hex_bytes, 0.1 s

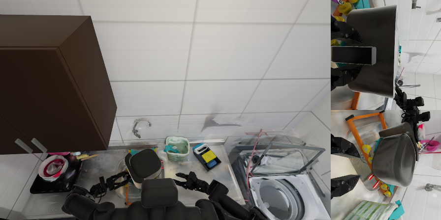R 114 1205 432, -75 50 43, 49 0 87, 39. L -267 1243 453, 87 12 47, 48 -3 -88, 50. Camera 1352, 2 72 70, 100 -3 0

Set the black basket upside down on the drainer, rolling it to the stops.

8008008008008008009C284280075D80080080082A
